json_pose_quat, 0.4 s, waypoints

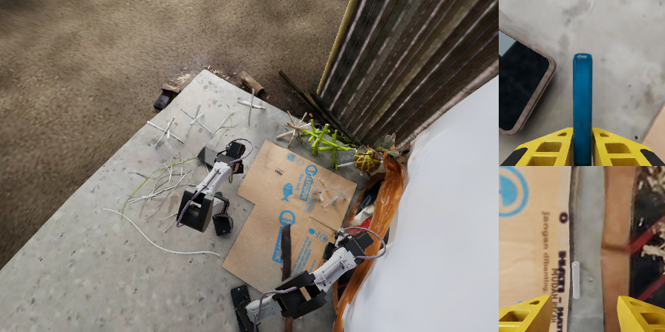R 413 -119 54, 6 -6 -100, 75 -65 9, 43. L 121 397 55, 10 34 -93, 96 -29 0, 11. Camera 59 -73 1137, 12 38 -92, 96 -29 0
{"right": {"position": [0.413, -0.119, 0.054], "rotation": [0.042, 0.909, 0.414, 0.016], "gripper": 0.043}, "left": {"position": [0.121, 0.397, 0.055], "rotation": [0.110, -0.789, -0.586, -0.147], "gripper": 0.011}}

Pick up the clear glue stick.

{"right": {"position": [0.413, -0.121, 0.048], "gripper": 0.038}, "left": {"position": [0.120, 0.396, 0.045], "rotation": [0.111, -0.787, -0.590, -0.145], "gripper": 0.000}}
